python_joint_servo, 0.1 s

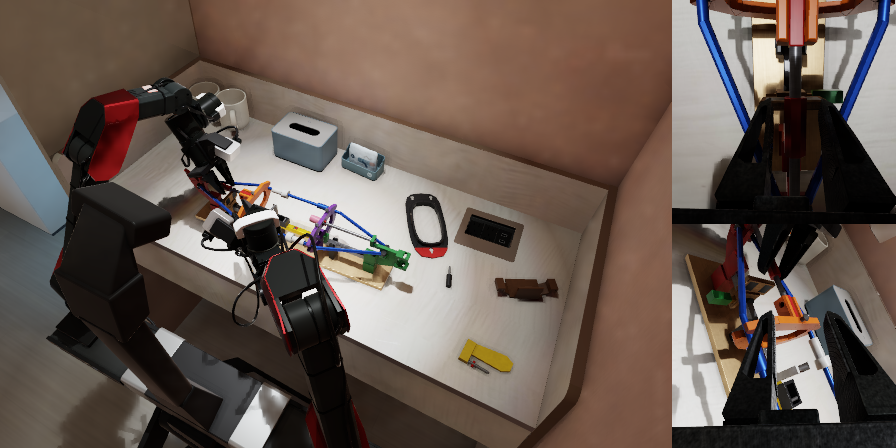R joints 55 111 -47 -54 2 -46, 270 82 164, 53 83 -16, 64 -27 72, 28. L joints -12 122 -104 68 -31 76, 345 195 110, 4 -48 -87, -100 -9 1, 25. Camera -192 -428 854, 57 35 -74, 52 -85 0
right.servo_j([0.968, 1.944, -0.816, -0.947, 0.042, -0.802])
right.gripper.move(0.028)
left.servo_j([-0.203, 2.137, -1.810, 1.192, -0.549, 1.319])
left.gripper.move(0.025)

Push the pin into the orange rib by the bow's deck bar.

right.servo_j([0.894, 1.931, -0.905, -0.787, 0.049, -0.765])
right.gripper.move(0.029)
left.servo_j([-0.178, 2.144, -1.898, 1.283, -0.550, 1.347])
